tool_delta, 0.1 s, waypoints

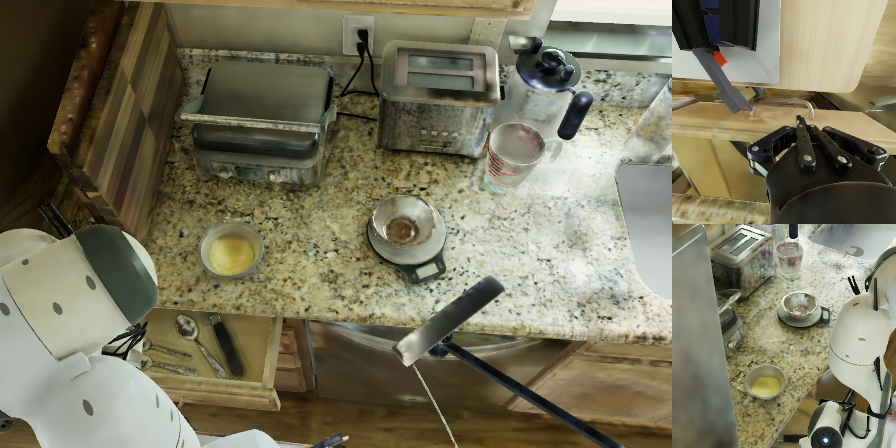R -433 1113 269, 8 100 5, -99 8 8, 0. Camera 1040, -1 86 51, 100 1 0

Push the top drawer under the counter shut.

R429496504499483501499
